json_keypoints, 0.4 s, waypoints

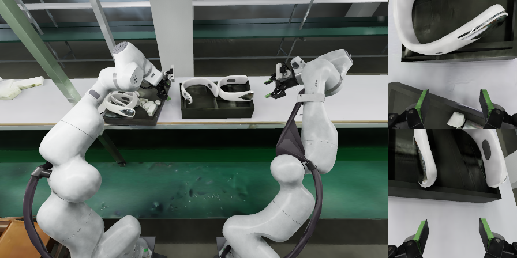R 703 -458 567, 41 57 -71, 89 -9 44, 79. L 682 89 568, 37 -38 -85, -93 -10 -36, 78. Camera -46 -66 1078, 66 2 -75, 1 -100 -2
{"right": {"points": [654.3, -526.9, 652.4, 659.0, -453.9, 545.1, 747.6, -462.8, 588.8]}, "left": {"points": [637.5, 134.5, 670.1, 635.9, 84.1, 550.6, 727.3, 93.6, 585.9]}}

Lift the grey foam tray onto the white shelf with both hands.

{"done": true}
